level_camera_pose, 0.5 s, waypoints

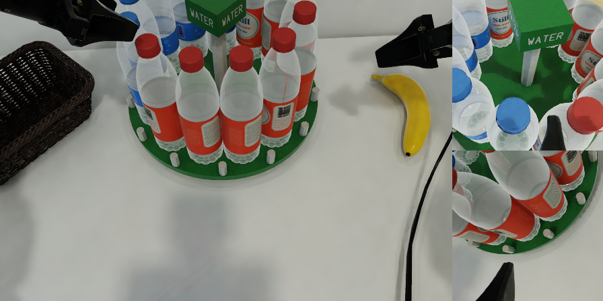R 219 340 357, -55 74 39, 81 36 47, 100. L -144 285 373, 65 67 36, 55 -9 -83, 55. Camera 587, -3 84 54, 100 4 0
R555585339445574539581536547100 L464571343565567536555491417055

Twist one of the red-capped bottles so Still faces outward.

R558584340447573543583534544100 L464571344566565536550498413047
